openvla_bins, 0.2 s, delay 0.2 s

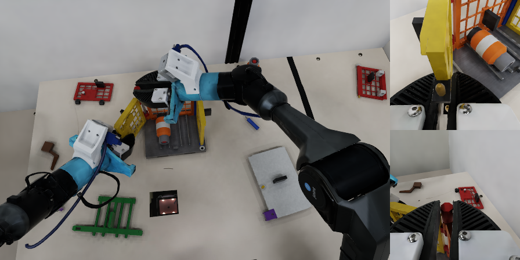R -125 -93 624, -94 -1 34, 16 -90 41, 13. L -174 17 680, 39 -42 82, 88 42 -20, 8. Camera 686, 0 -42 -91

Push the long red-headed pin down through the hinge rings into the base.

129 128 131 128 129 127 0 128 128 128 128 128 128 0
